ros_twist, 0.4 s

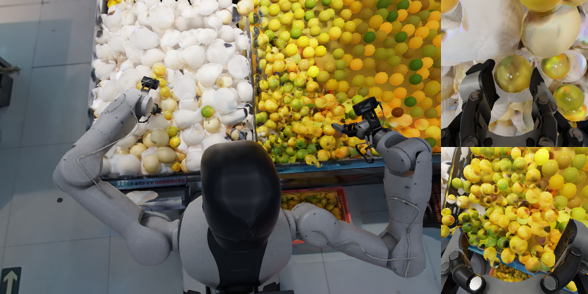R 356 -451 322, 77 29 -57, 37 -93 2, 121. L 543 298 140, 36 0 -93, -32 -94 -12, 43. Camera 22 31 1172, 29 -2 -96, -9 -100 -1

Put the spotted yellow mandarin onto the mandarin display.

right_twist: {linear: {x: 0.000, y: 0.000, z: 0.000}, angular: {x: 0.00, y: 0.00, z: 0.00}}
right_gripper: {position: 0.121}
left_twist: {linear: {x: -0.021, y: 0.001, z: 0.053}, angular: {x: 0.00, y: 0.00, z: 0.00}}
left_gripper: {position: 0.027}
